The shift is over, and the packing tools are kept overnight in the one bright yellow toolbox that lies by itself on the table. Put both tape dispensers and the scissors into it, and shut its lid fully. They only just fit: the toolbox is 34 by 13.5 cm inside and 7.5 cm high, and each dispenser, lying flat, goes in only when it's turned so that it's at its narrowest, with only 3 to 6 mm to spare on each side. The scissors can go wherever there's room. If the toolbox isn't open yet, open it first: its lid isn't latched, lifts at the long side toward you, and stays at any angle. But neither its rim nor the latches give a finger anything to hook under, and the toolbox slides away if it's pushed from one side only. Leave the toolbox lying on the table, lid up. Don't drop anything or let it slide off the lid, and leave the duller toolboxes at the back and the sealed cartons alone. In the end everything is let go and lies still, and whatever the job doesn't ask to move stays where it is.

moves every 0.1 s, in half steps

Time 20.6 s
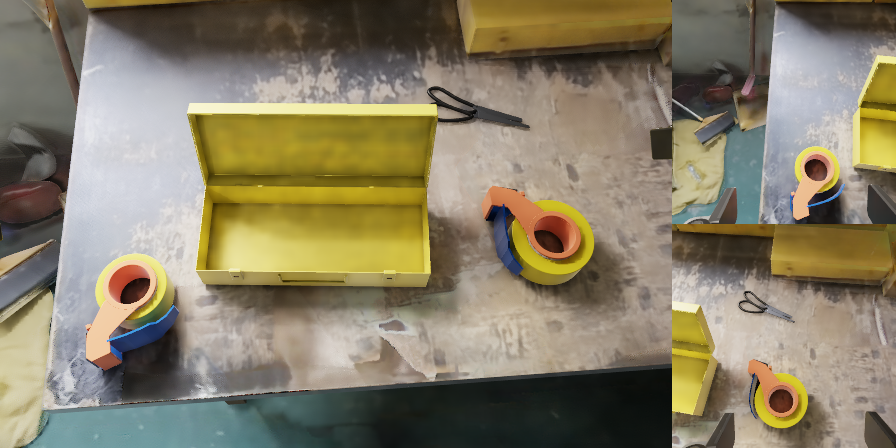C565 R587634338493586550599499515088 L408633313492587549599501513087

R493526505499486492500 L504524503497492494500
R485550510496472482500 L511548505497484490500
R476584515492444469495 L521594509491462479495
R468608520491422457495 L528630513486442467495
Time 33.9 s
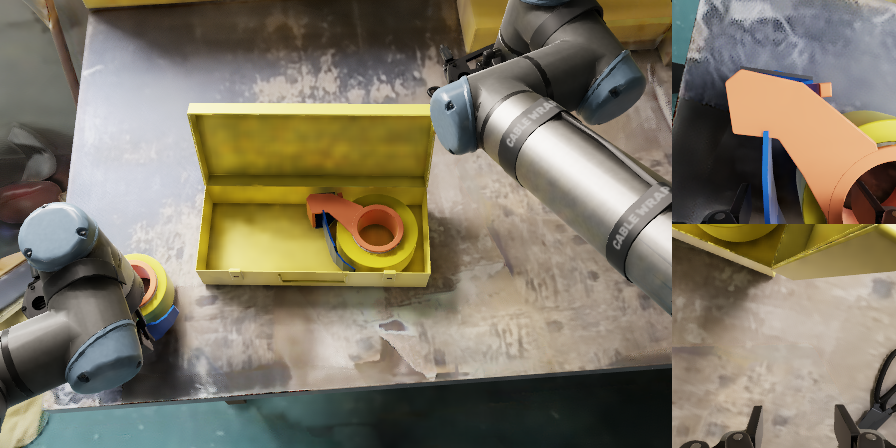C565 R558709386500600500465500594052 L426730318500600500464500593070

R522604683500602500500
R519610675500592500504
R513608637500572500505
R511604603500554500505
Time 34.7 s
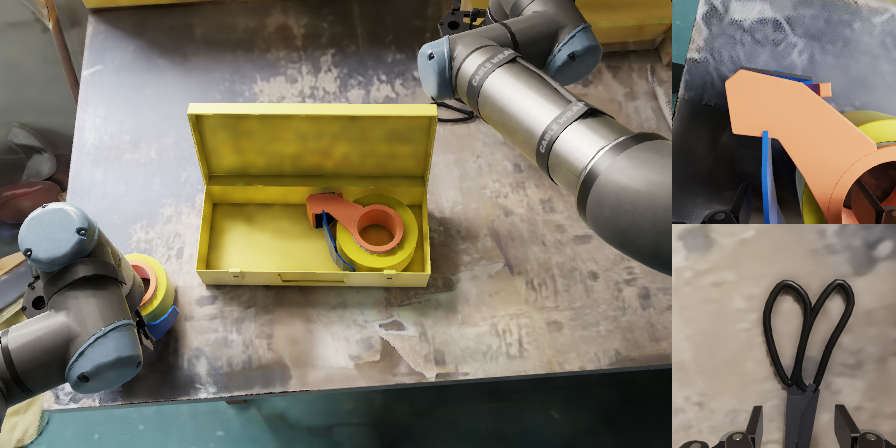C565 R561729415500600500520500598053 L425730318499600500464500593070

R501510506
R500506502
R500504502
hold
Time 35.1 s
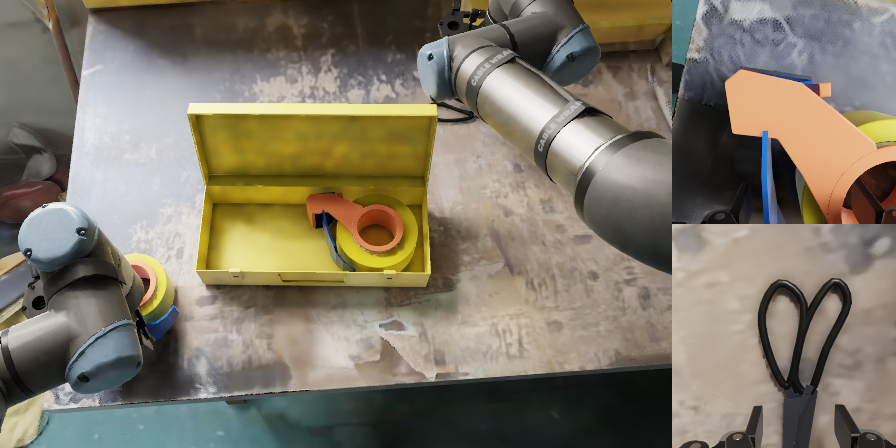C565 R561730415500600500522500598053 L425730318499600500464500593070

hold
hold
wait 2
L500500500500500498460
L500500500500500498460
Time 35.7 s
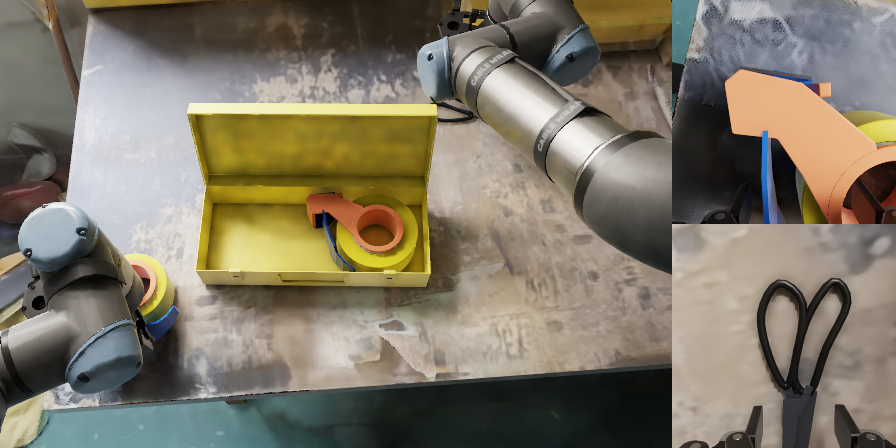C565 R561731416500600500522500598053 L426730318500600500464500593070

L500500500500500498460
hold
L498500500500500500460
L498500500500500500460
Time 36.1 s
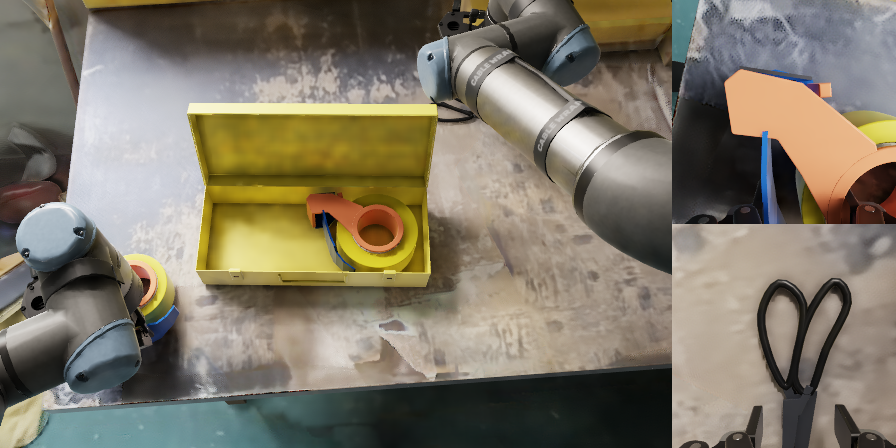C565 R561731416500600500522500598053 L426730318500600500464500593048

L498500500500500500460
L500500500500500500460
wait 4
L500474500500498500490
L500448500500496500490
L519406510500474502490
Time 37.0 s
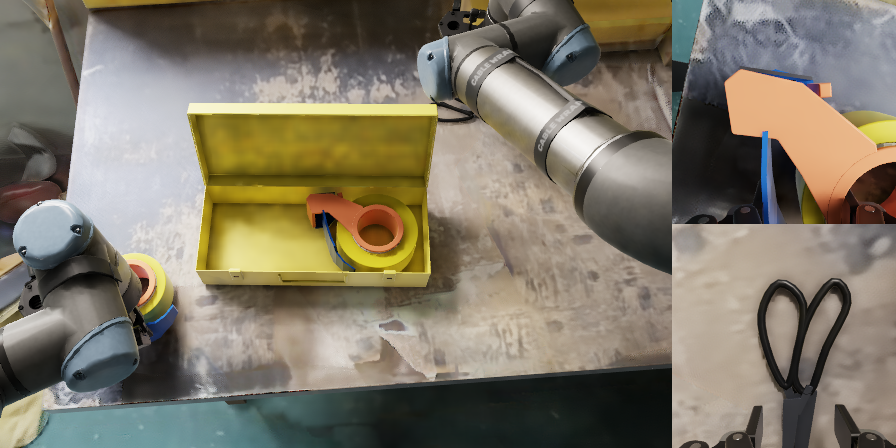C565 R561730416500600500522500598053 L425728318501600500463501593048

L537372522500450502490
L567368540500424502490
L591374555500404500490
L609398569502390500490
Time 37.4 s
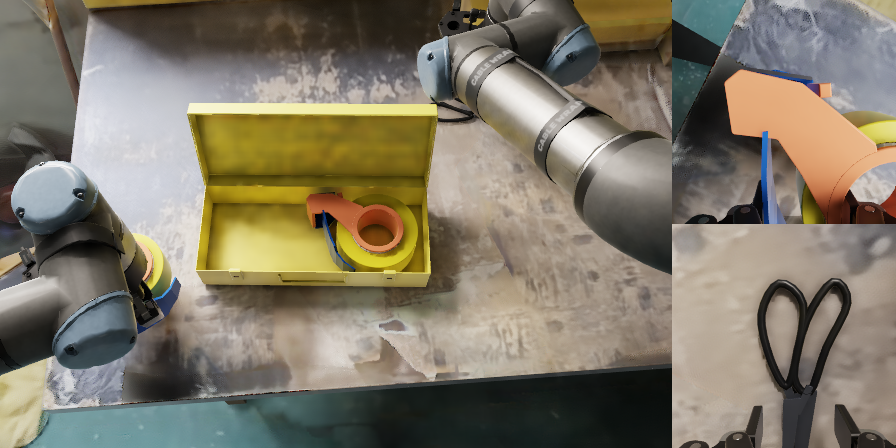C565 R561730416500600500522500598053 L432713322500600500439500579048

L621422580502382500490
L628444589502376500490
L630462593500374500490
L633476599500372500490
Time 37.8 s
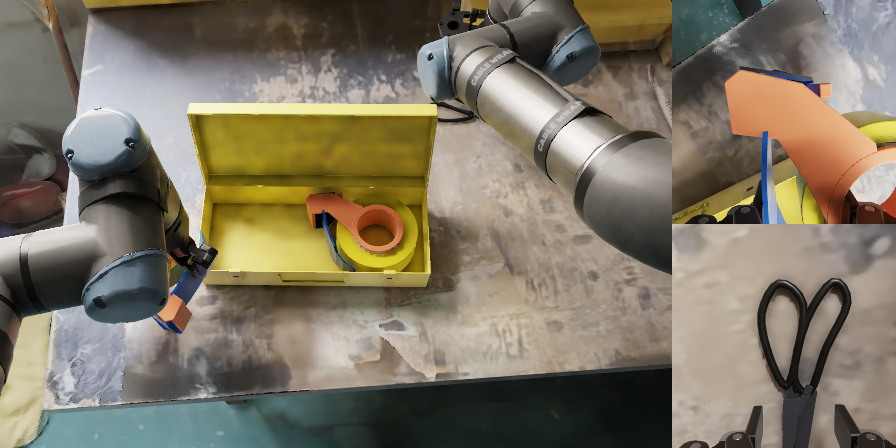C565 R561730415500600500522500598053 L447705333500600500408500539048

L636486604500372500490
L639500612500374500490
L642512622500378500490
L625524612500398500490
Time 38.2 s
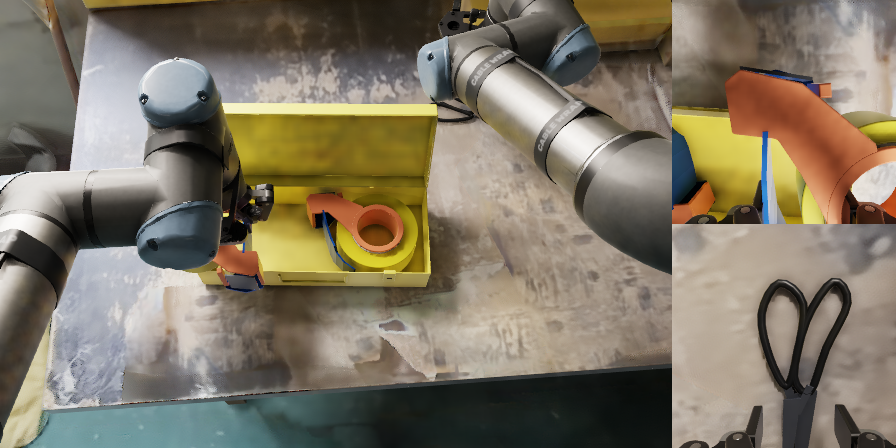C565 R561730415500600500522500598053 L463705346500600500401500488048

L607534602500418500490
L573528572500446500490
L546522547500468500490
L525512525500482500490
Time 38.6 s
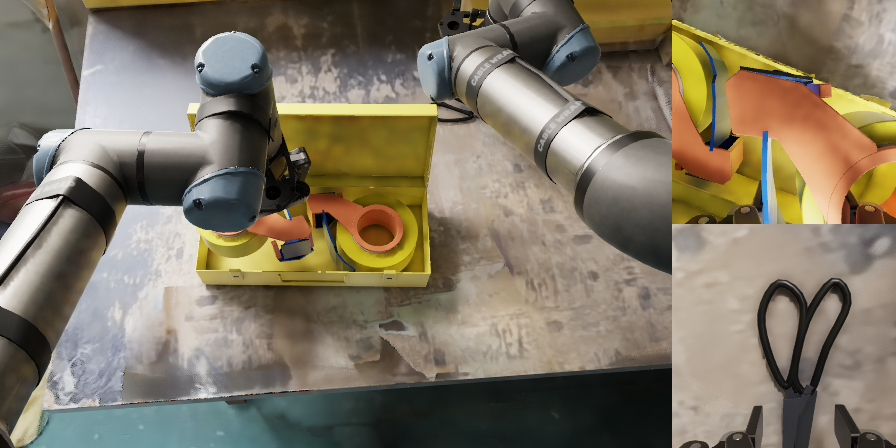C565 R561730415500600500522500598053 L473708356500600500408500462048

L512506513500492500490
L507502507
L502500504
hold
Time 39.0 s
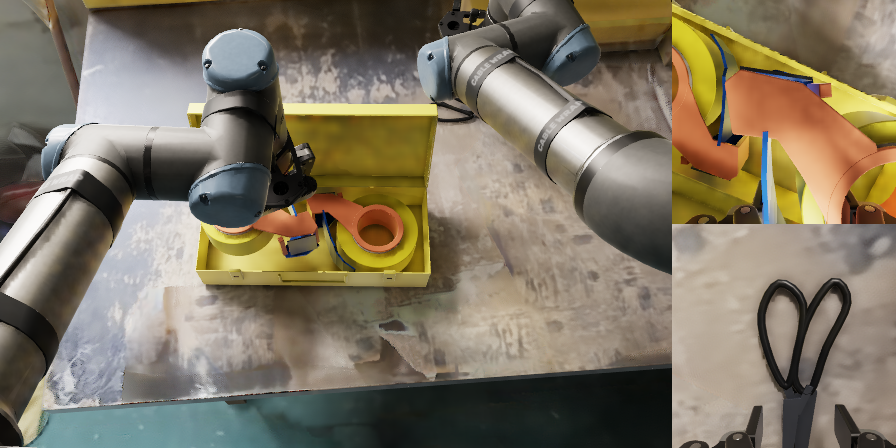C565 R561730415500600500522500598053 L474709357500600500409500459048

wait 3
L502512498
L502524498
L502536498
L501544496
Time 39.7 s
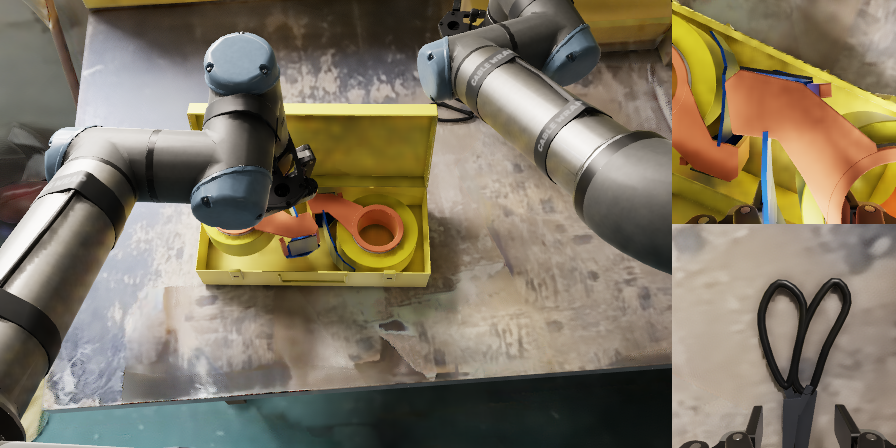C565 R561730415500600500522500598053 L475710357500600500409500459048

L502546498
L502544498
L500546498
L500550498
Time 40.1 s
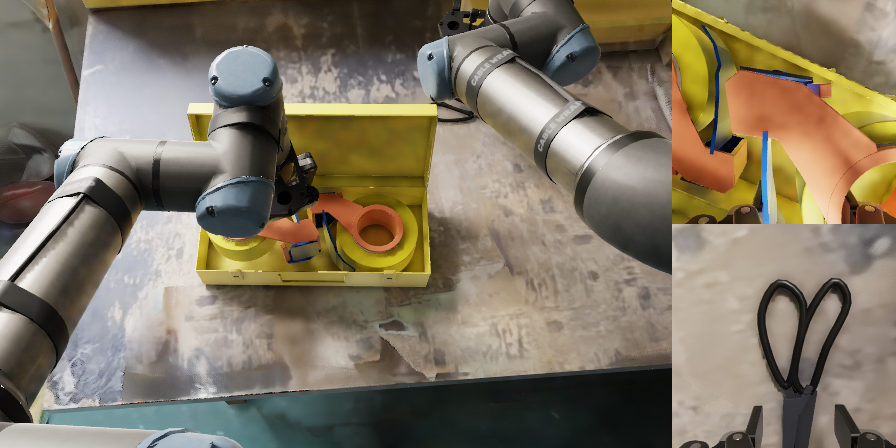C565 R561730415500600500522500598053 L475716357500600500409500459048

L500562496
L500574496
L500572496
L500566498
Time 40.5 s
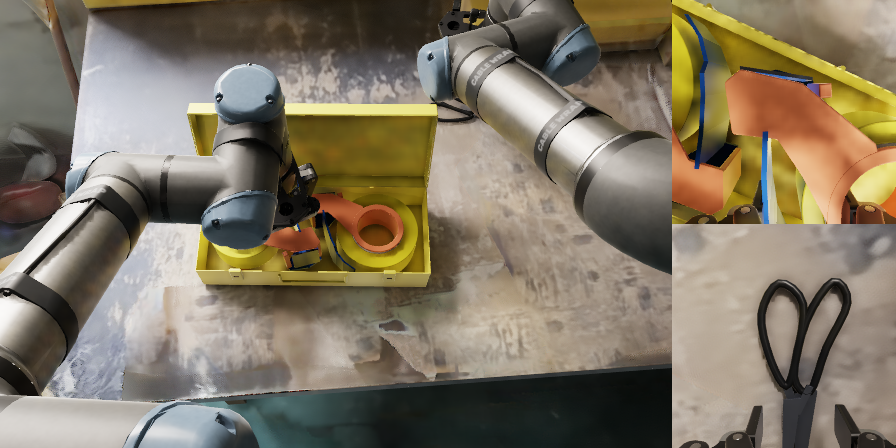C565 R561730415500600500522500598053 L475723357500600500409500459048

L500548498
L500530498
L500518498
L500510496
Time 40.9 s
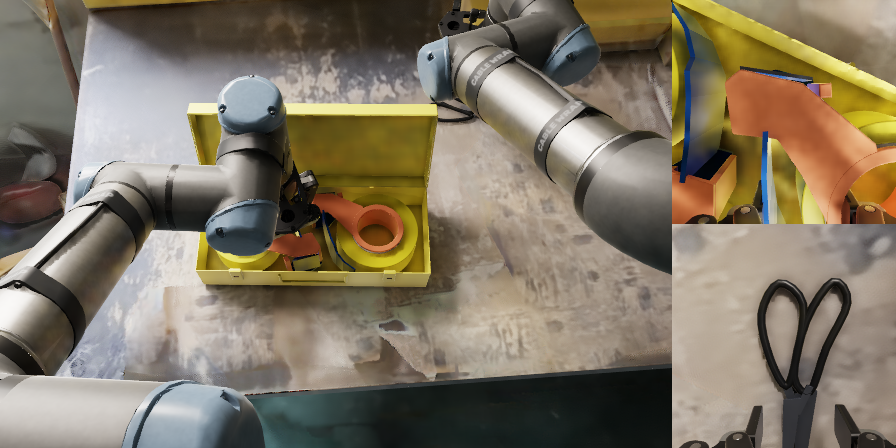C565 R561730415500600500522500598053 L475728357500600500409500459048

L500506496
L500504496
hold
hold
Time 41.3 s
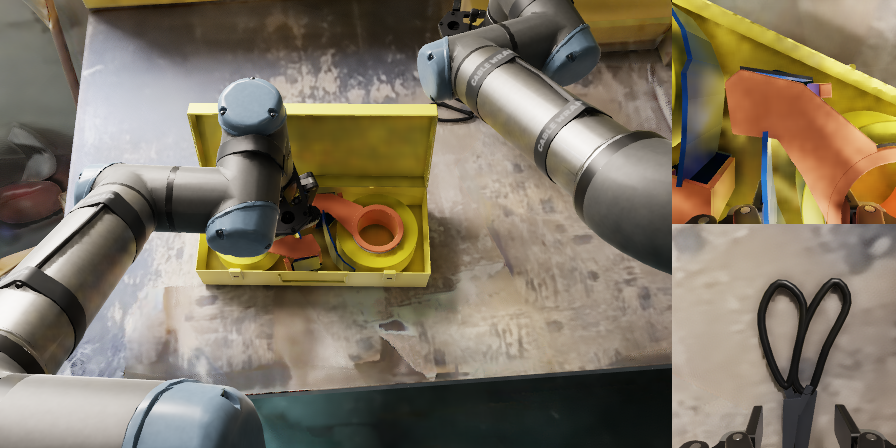C565 R561730415500600500522500598053 L475728357500600500409500459048

hold
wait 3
R498518502 L500498502500500500514
R497534506 L500498502500500500510
R497544506 L500498502500500500510
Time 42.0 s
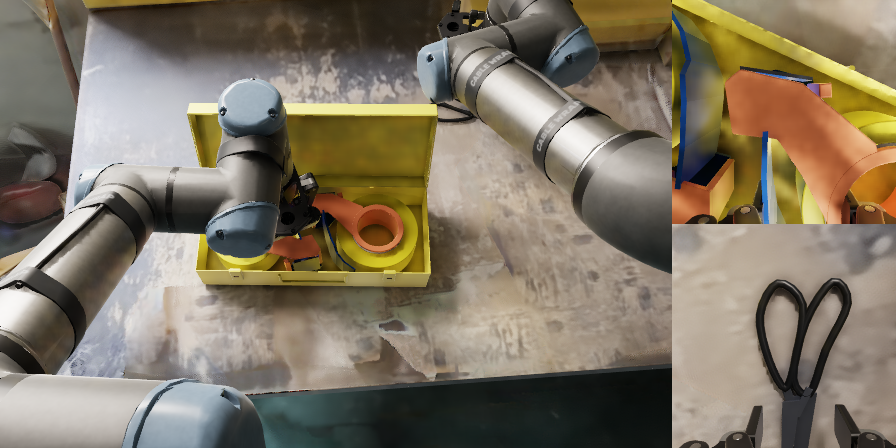C565 R561732416500600500522500598053 L475728356500600500409500459048

R497550504 L500498502500500500510
R498538502 L500472502500500500509
R498526500 L500446500
R500516500 L496414497
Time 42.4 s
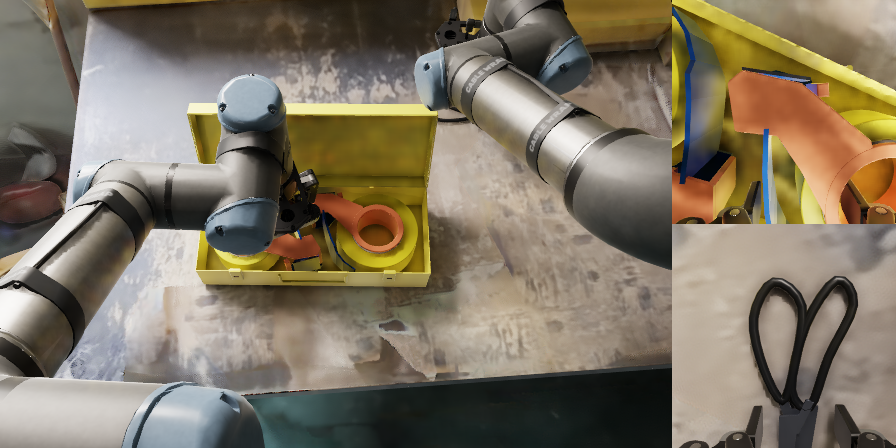C565 R561737416500600500522500598053 L475726357500600500409500459058

R500508500 L491388495
R500504500500500500460 L457382475502500500509
R500500500500500500460 L422382457502498500509
R500498500500500500460 L383392436502498500516
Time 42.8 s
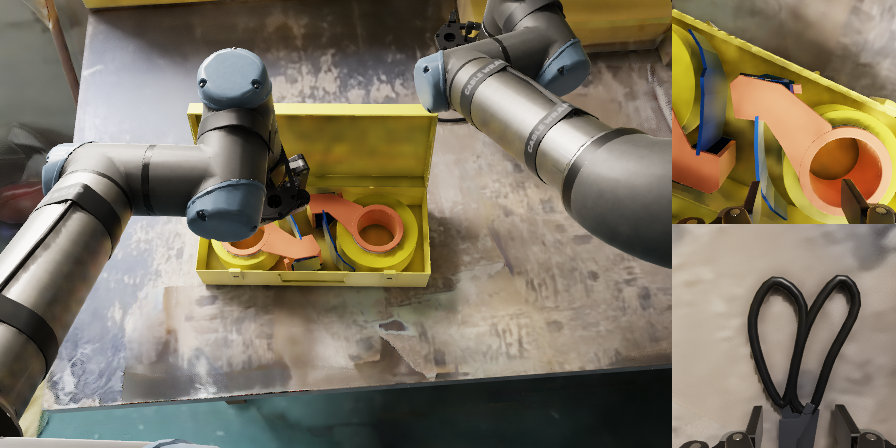C565 R561738416500600500522500598047 L470712354500600500409500459061

L353404419500498500516
R500498500500500500460 L332418408500500500517
R500498500500500500471 L321426403500500500515
R500498500500500500471 L313436402500500500516
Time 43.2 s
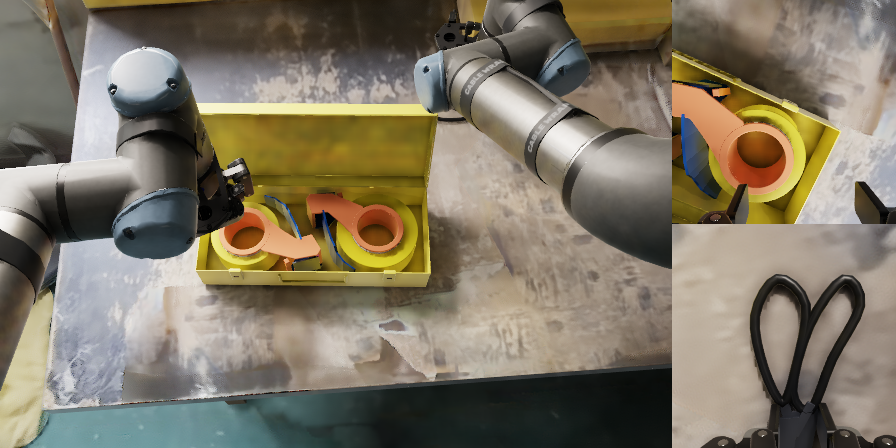C565 R561738416500600500522500598029 L451702345500600500409500459077

R500498500500500500471 L309442403500500500514
L307448407500500500508
L309450409500500500506
L333456420
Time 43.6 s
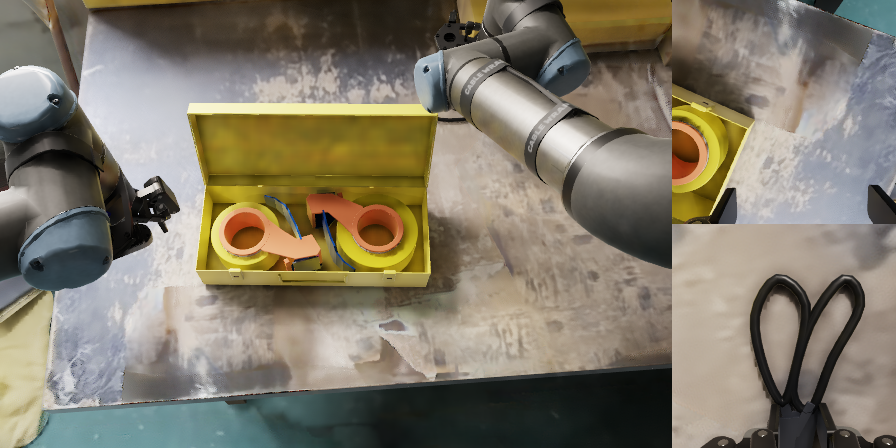C565 R561738416500600500522500598029 L428695334500600500409500459088

L357462431
L401472450
L438482467
L468490482
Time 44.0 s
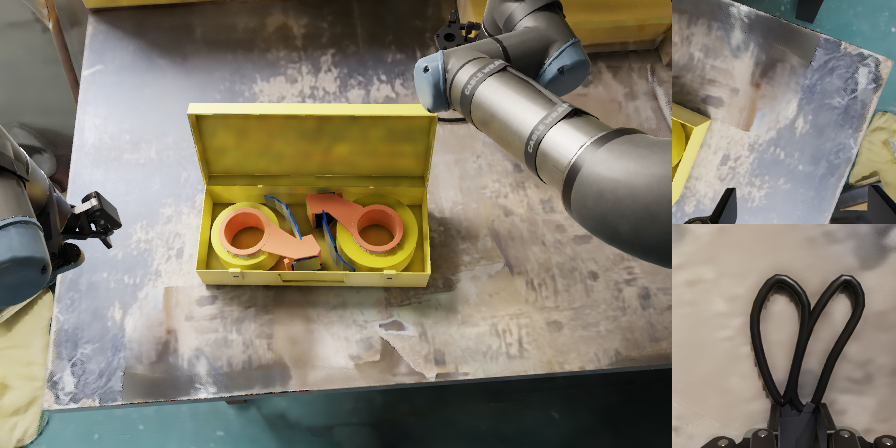C565 R561738416500600500522500598029 L414691327500600500409500459088

L485496490
L493500495
hold
hold
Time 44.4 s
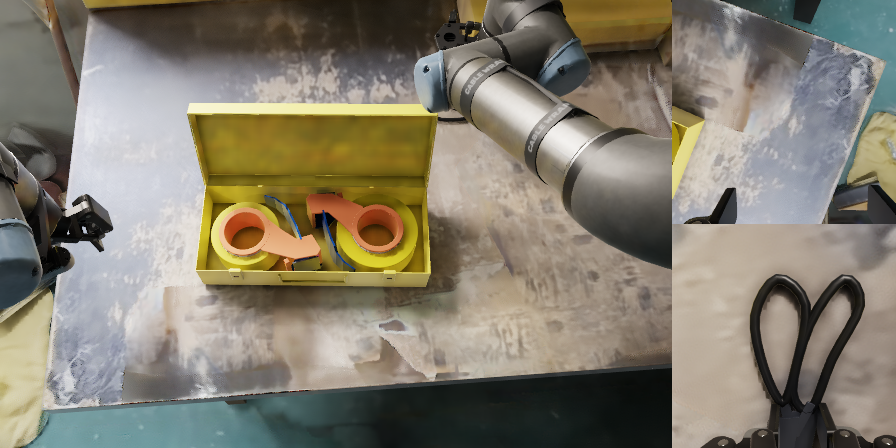C565 R561738416500600500522500598029 L412691326500600500409500459088

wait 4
R500476498
R498450498
R478408489498498500490
R459374479498496500490
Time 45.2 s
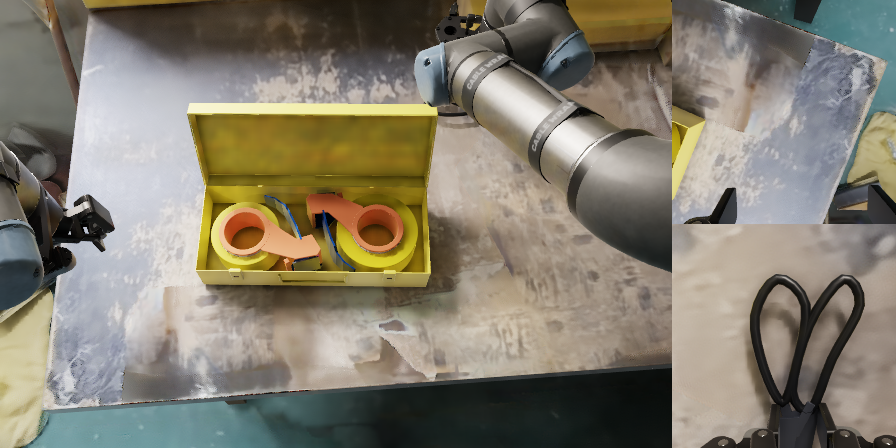C565 R560732416500600500521500598029 L412691326500600500409500459088

R434350468498492500490
R414334456500492500490
R397328448500490500490
R388326443500488500490
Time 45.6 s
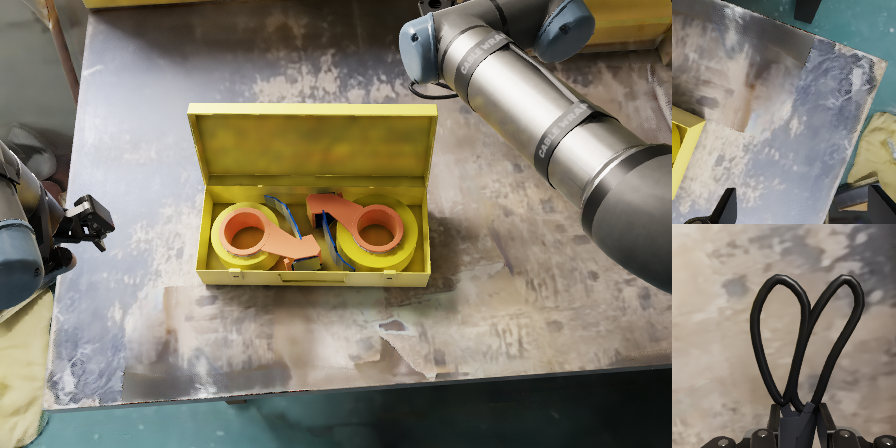C565 R551713412500600500518500598029 L412691326500600500409500459088

R381328436500488498490
R377332431500486498490
R371342417500486498490
R367352405500486500490
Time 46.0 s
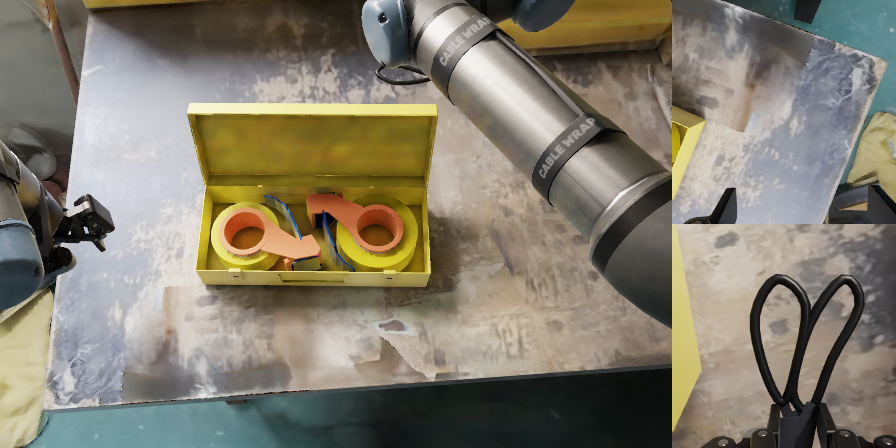C565 R538695405500600500513500599029 L412691326500600500409500459088

R365374388500484500490
R363392372500484500490
R361426356500484500490
R362456344498484500490
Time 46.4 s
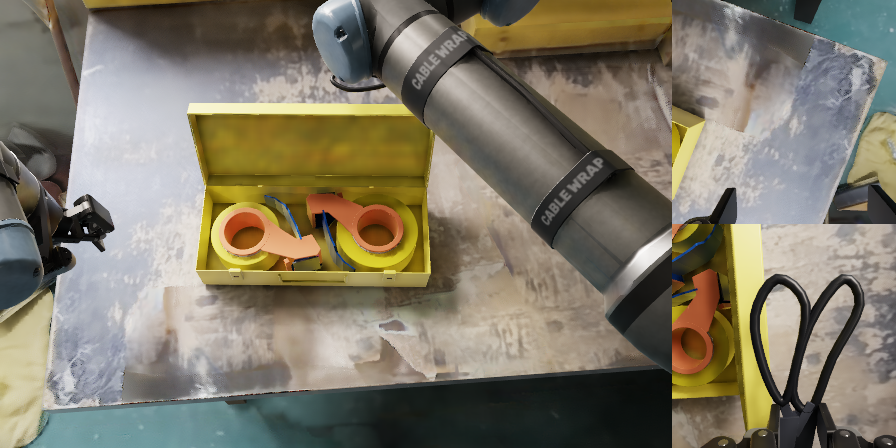C565 R519679389500600500506500600029 L412691326500600500409500459088

R363498339498484500490
R361528340498486500490
R363566354500486500490
R365596366500486500490
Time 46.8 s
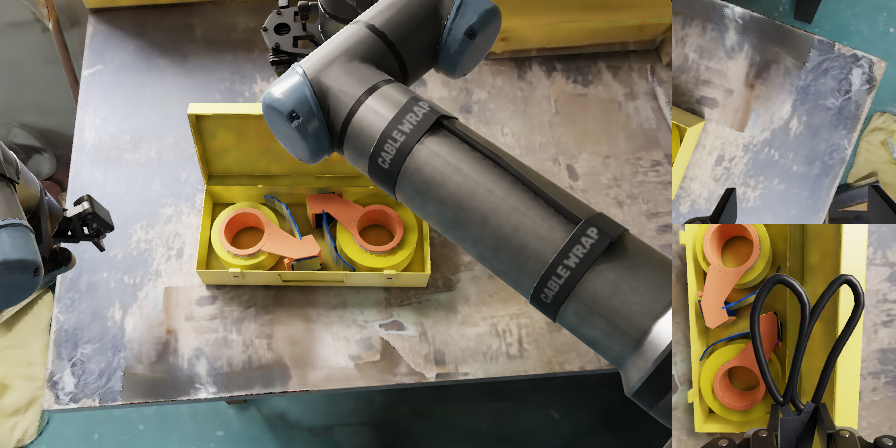C565 R502681371500600500500500600029 L412691326500600500409500459088

R369624383500486498490
R374644397500488498490
R386660411500490498490
R396672422500490498490
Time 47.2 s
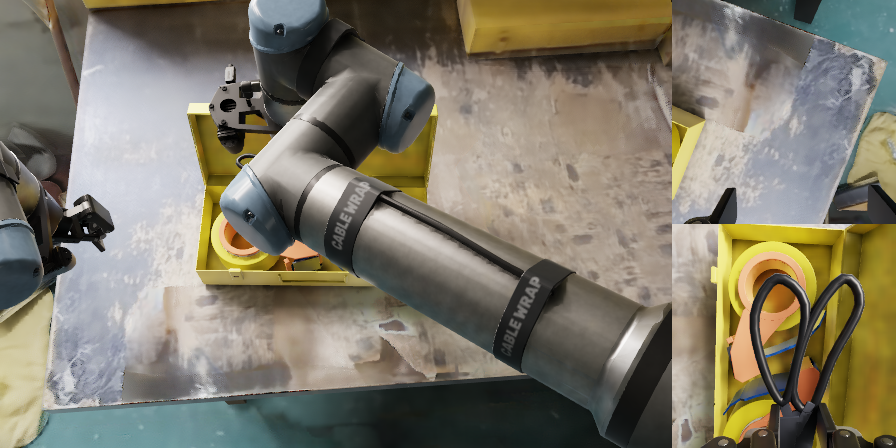C565 R486696358500600500494500600029 L412691326500600500409500459088

R422660443500492498490
R447648460
R471618475
R486592486
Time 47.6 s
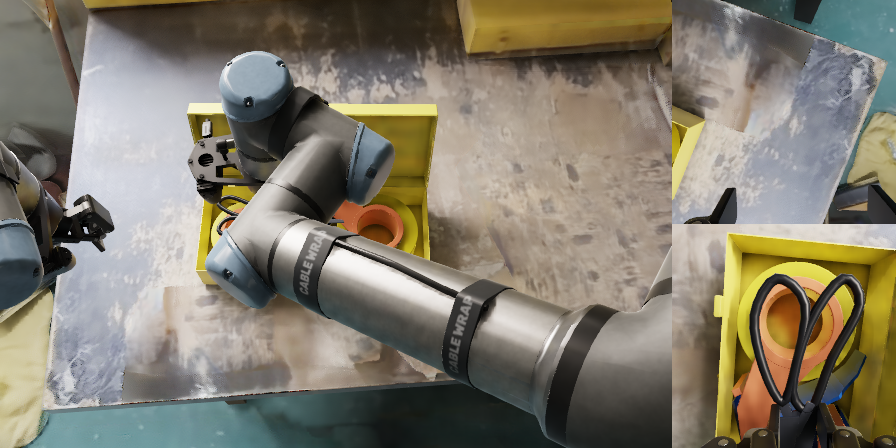C565 R478713353500600501492499600029 L412691326500600500409500459088

R495562493
R500540496
R502524498
R504516498
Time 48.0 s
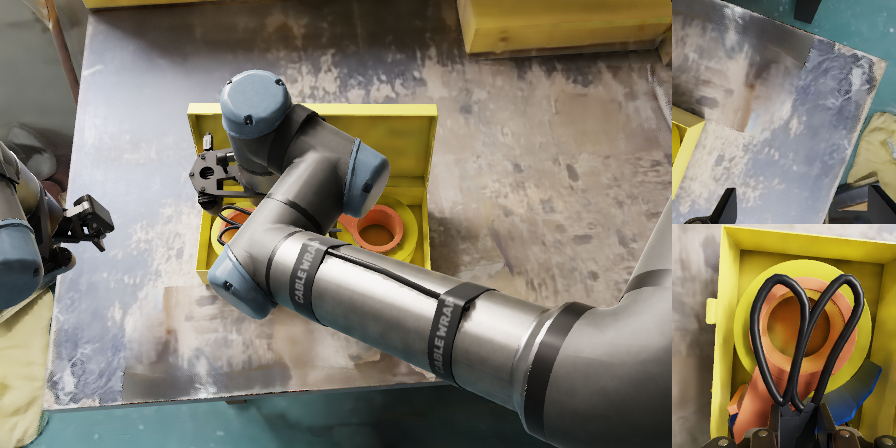C565 R477718352500600501491499600029 L412691326500600500409500459088

R504510498
R502504498
hold
hold
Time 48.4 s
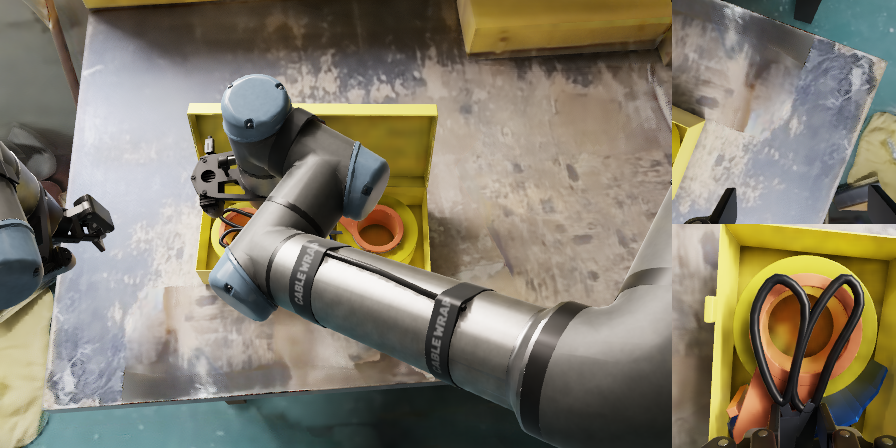C565 R478720352501600500491500600028 L412691326500600500409500459088

hold
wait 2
R500496502
R498496502
R498496502
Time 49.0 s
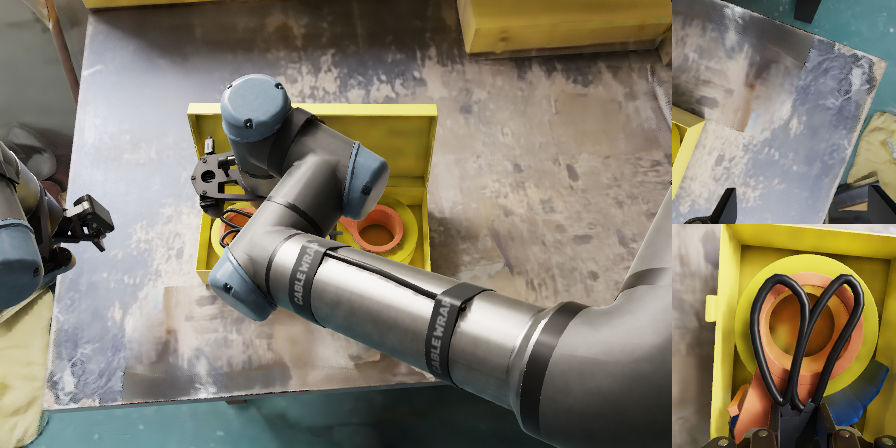C565 R478720352501600500491500600028 L412691326500600500409500459088

hold
hold
hold
hold
hold
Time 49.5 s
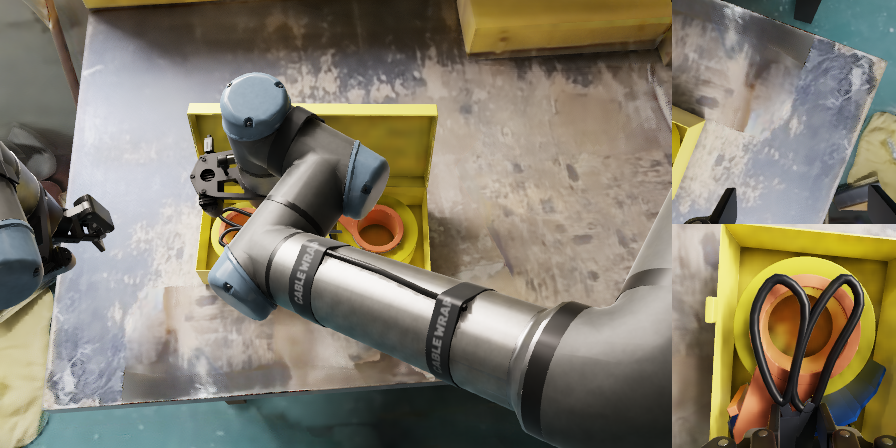C565 R478720352501600500491500600028 L412691326500600500409500459088

R502502500498500500514
R500500500498500500513
R500500498498500500514
R500500498500500500514
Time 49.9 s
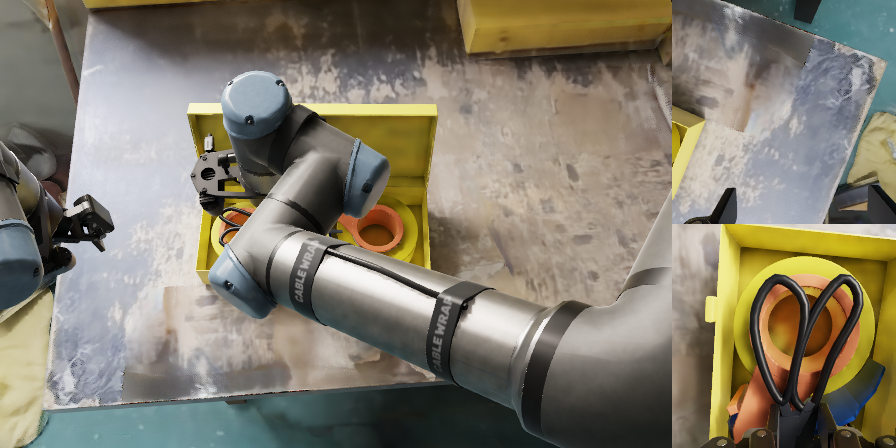C565 R478719352500600500491500600036 L412691326500600500409500459088

R500476498500500500512
R500452498
R506408515498502500491
R512374531496502500491
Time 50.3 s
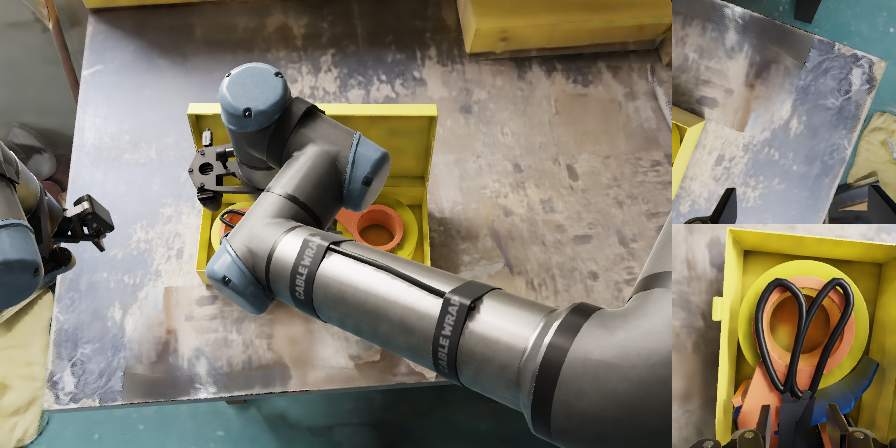C565 R478714352501600499492501600042 L412691326500600500409500459088

R525348557494504501480
R534332578492506501480
R543332604490508501476
R549338621488510499479
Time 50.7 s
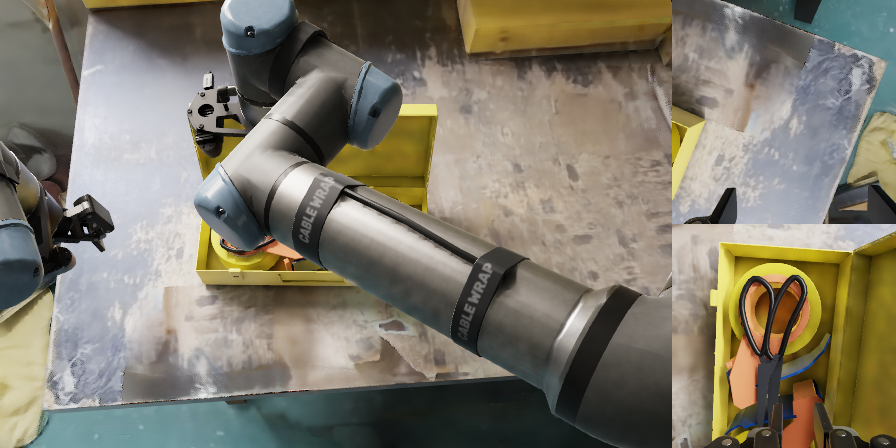C565 R481695361500600496494504600024 L412691326500600500409500459088

R548370643486510500477
R548402657486510500480
R544452664486510500486
R541492666488508499489
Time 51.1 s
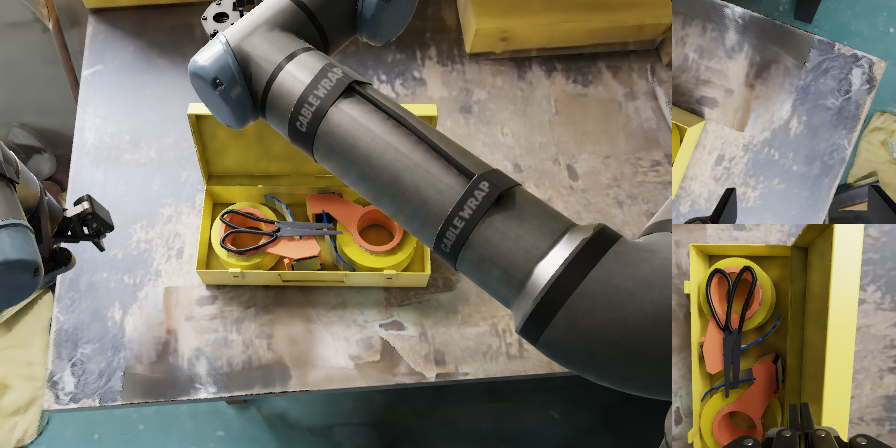C565 R487682379500600490498510600003 L412691326500600500409500459088

R541534634490506499495
R543564604492506499500
R543580555494504499500
R543588519494504499500
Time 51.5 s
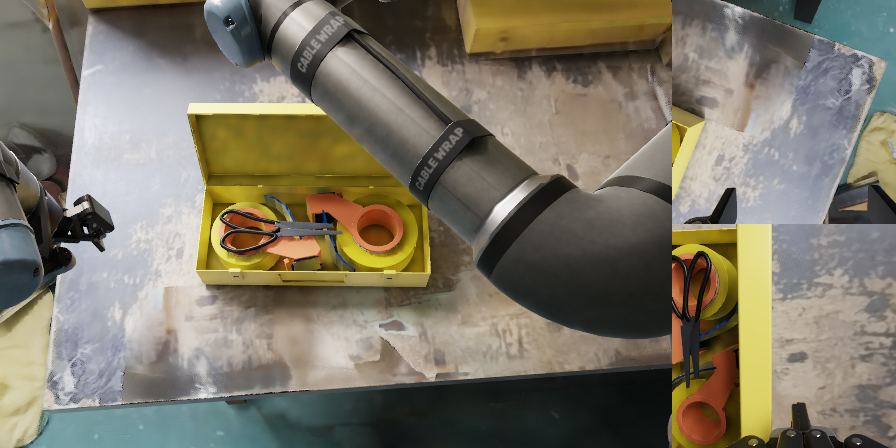C565 R491688393500599487501513599000 L412691326500600500409500459088

R531570502
R522550495
R511530495
R506516497
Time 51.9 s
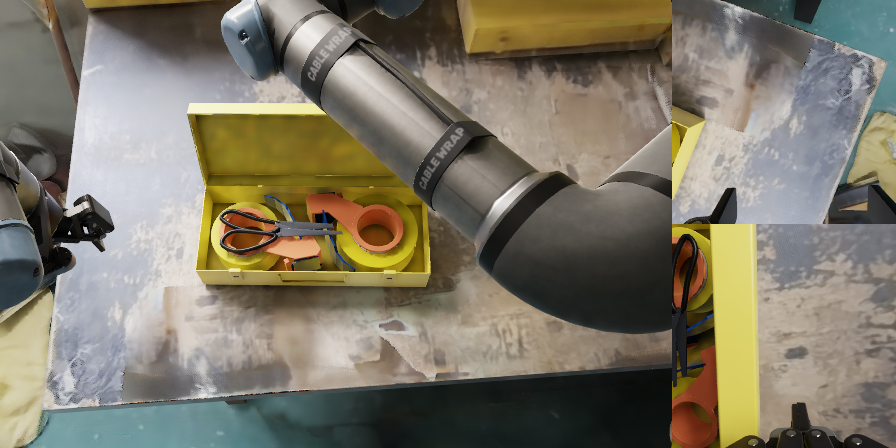C565 R494695393500599485502515599000 L412691326500600500409500459088

R504508498
R502504498
hold
hold
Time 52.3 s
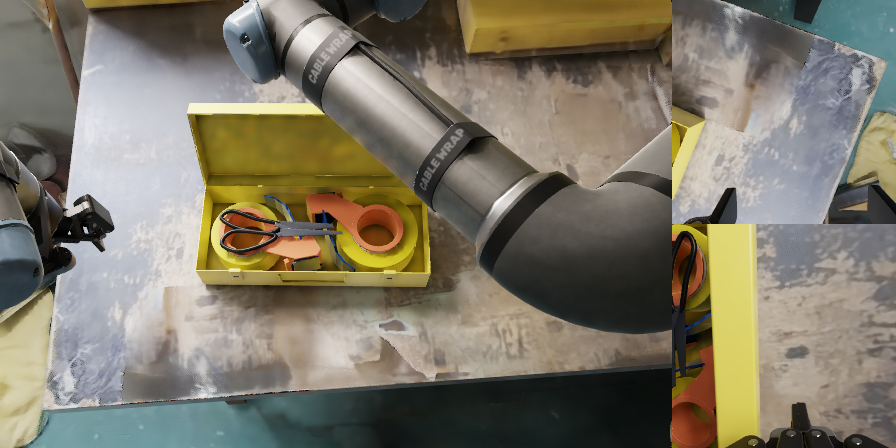C565 R495696392500599485502515599000 L412691326500600500409500459088

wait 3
R500494486
R501490472
R500482450502500500500
R500476432504500500500
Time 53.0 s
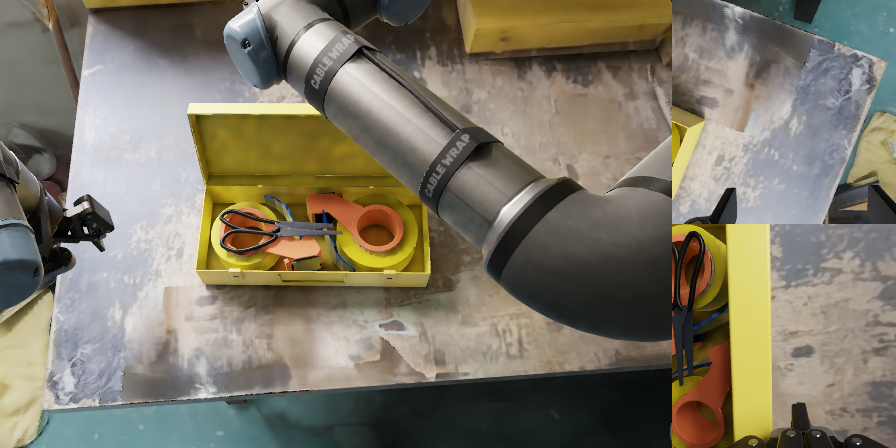C565 R495694389500599485502515599000 L412691326500600500409500459088

R498476403506500501500
R498476381508500501500
R497490363510500501500
R498504353510500501500
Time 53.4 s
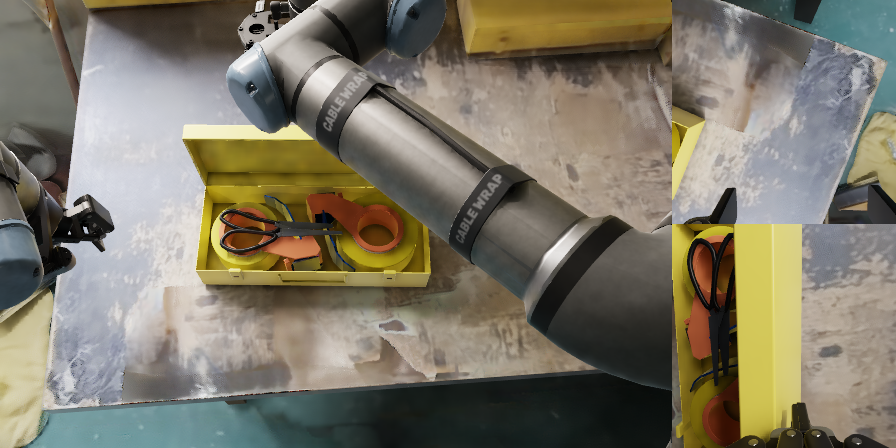C565 R495691379500599488502512599000 L412691326500600500409500459088

R498526353510500499500
R500546353510500499500
R499568363512500499500
R500586371512500499500
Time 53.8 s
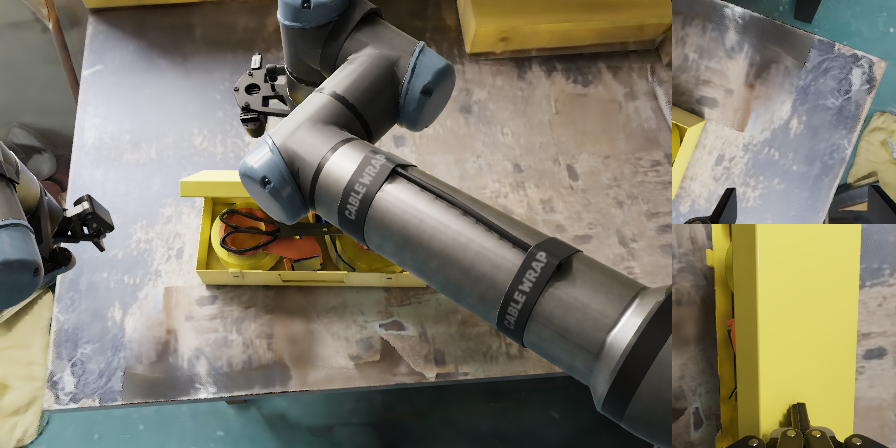C565 R494695361500600492502508600000 L412691326500600500409500459088

R501596391510500501500
R501602409510500501500
R502594431508500501500
R502584449508500499500
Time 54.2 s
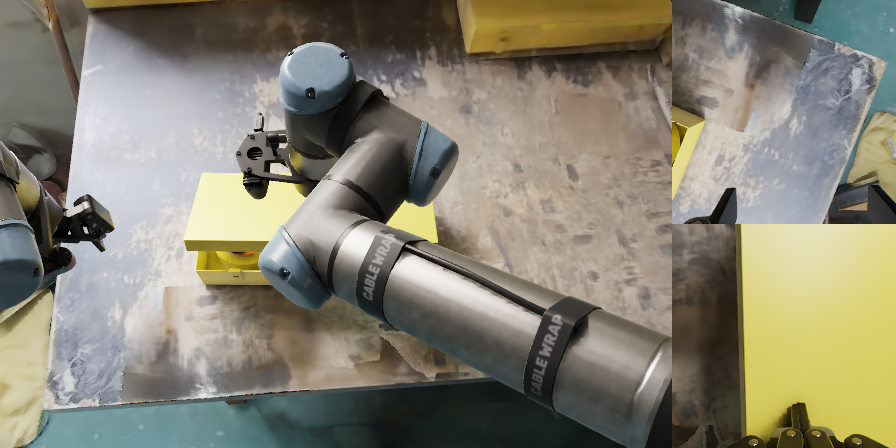C565 R494707347500600497502503600000 L412691326500600500409500459088

R502566466
R501552478
R500538486
R499530492
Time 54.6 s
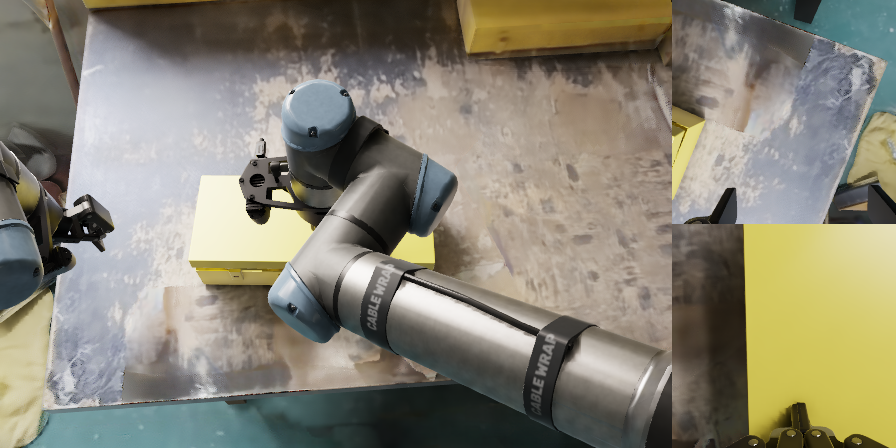C565 R494714344500600500502500600000 L412691326500600500409500459088

R499524494
R500518496
R500514498
R500510498
